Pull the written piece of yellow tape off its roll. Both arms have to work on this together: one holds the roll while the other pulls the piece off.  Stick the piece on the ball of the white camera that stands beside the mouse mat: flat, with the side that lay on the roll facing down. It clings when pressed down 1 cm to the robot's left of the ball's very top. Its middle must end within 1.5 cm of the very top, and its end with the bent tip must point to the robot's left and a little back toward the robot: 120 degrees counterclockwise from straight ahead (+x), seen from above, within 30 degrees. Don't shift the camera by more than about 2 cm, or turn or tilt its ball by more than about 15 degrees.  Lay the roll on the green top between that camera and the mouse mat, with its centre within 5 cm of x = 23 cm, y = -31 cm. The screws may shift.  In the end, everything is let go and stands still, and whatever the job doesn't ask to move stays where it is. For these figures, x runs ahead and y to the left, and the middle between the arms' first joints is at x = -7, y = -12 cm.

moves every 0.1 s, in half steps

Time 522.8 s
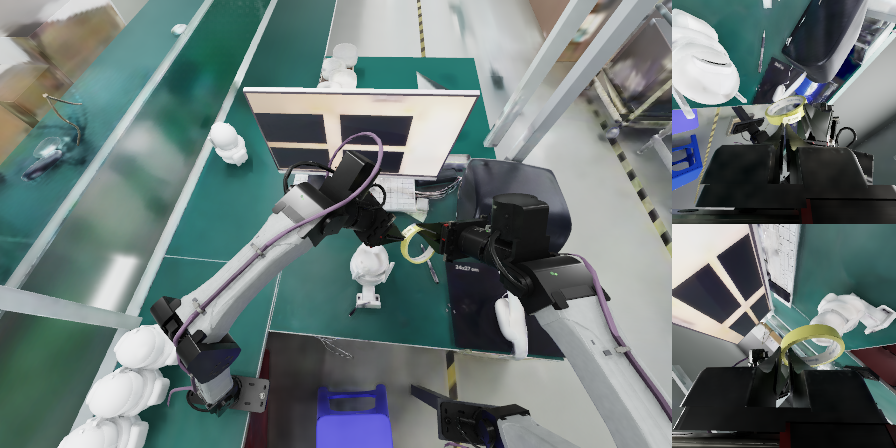C563 R542637313466572560497563423009 L527631309561576522563436544002

R591784411368526430491 L365524502496506544499
R575752410387520441491 L390522490494506535499
R541684430416510459492 L420532471490510533500
R526646448443506469492 L442534463491510525500
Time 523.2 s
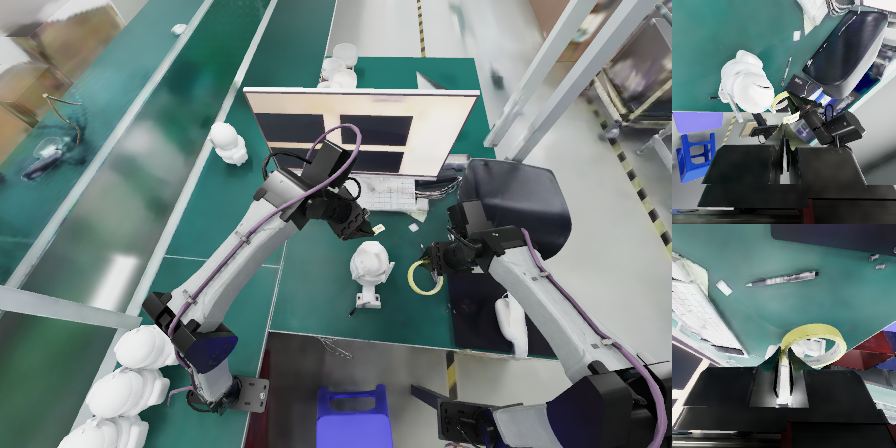C563 R550673306490598518500518402009 L514635313549584522571446545001

R518636458454504475492 L451540469490508521500
R517626460463504481492 L459544470491506517500
R519618465471504483492 L468528474496504511500
R518600469478504486492 L476510477499504506500
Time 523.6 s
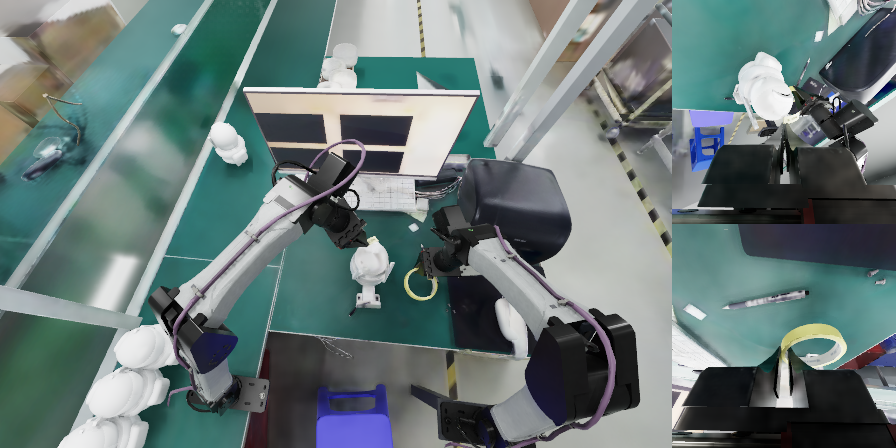C563 R550686305494600507500507400009 L511645311543589516576455547001

R518588467482504487492 L479492482
R516570466482502487492 L478478486
R517558464482502487492 L478474484
R517554462482502487492 L478474484
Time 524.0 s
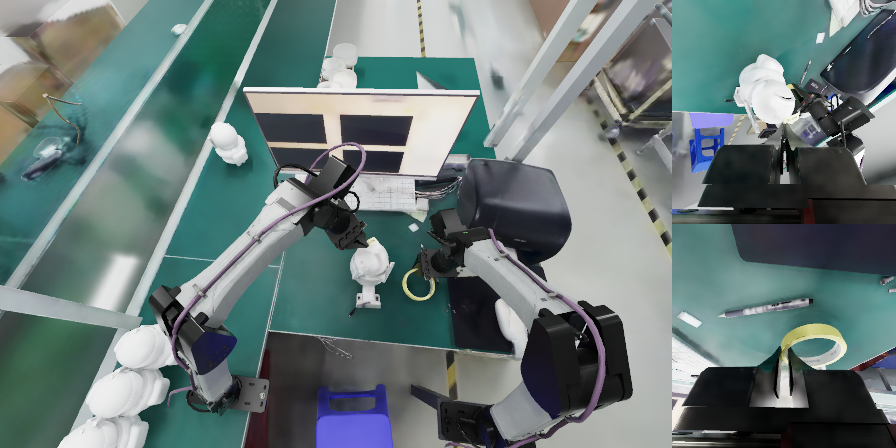C563 R550689306495600507500507400009 L511646311543589517576454547001

R519550461480502486492 L477476482
R520552457480502486492 L477476482
R520550455478502486492 L477476482
R517544460480502488492 L479480482
